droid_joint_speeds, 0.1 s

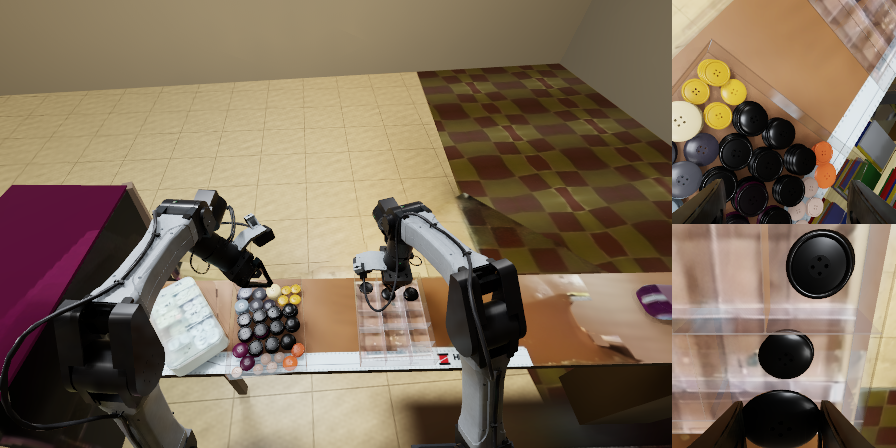R joints 16 119 99 -71 0 -74, 380 -163 81, -2 0 -100, 100 1 -2, 35. L joints -5 106 94 -75 36 39, 344 148 174, -1 -59 -81, -70 -58 42, 55. Camera -53 -2 815, 65 -3 -76, -3 -100 1

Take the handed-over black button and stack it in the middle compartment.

[0.01, 0.03, -0.16, 0.17, 0.00, 0.00, 0.67, 0.00, 0.00, 0.00, 0.00, 0.00, 0.00, 0.44]
